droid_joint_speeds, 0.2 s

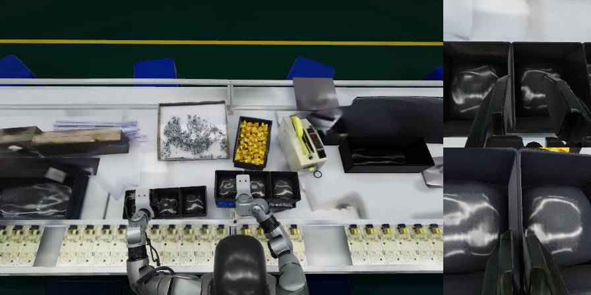R joints -60 -7 21 12 75 58 -69, 363 -33 121, 63 -5 -78, 2 -100 8, 7. L joints -17 53 23 -1 -46 65 -10, 306 328 118, 69 -2 -72, 5 -99 9, 31. Camera 17 56 1131, 47 0 -88, 3 -100 1

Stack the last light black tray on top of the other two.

[0.00, 0.01, -0.01, 0.00, 0.00, 0.01, -0.01, 1.00, 0.05, -0.10, -0.10, 0.11, 0.09, -0.22, -0.03, 0.61]
